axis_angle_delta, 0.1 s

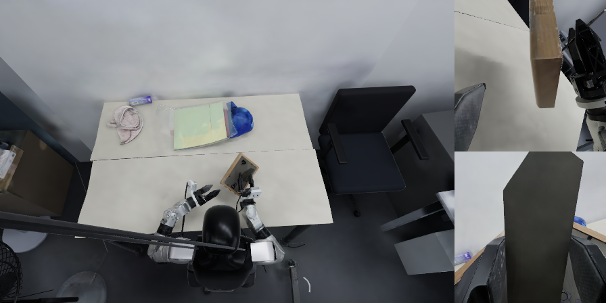R 337 -89 159, 95 12 30, 22 -91 -34, 39. L 283 47 130, 57 -82 -6, -53 -42 73, 81. Camera -120 -19 1192, 49 1 -87, 2 -100 0

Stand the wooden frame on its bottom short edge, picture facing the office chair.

right position: 0.0 0.0 0.0; gripper: 0.0
left position: 0.5 -0.9 -0.1; rotation: -0.77 0.64 0.05 0.7; gripper: 6.5
